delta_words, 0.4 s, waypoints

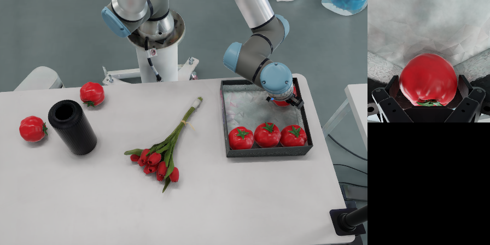R 345 930 609, 35 86 38, -73 -1 69, 88. Camera 973, 1 88 47, 100 -1 0

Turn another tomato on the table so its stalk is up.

R left 11 up 60 near 13 tipaway 0
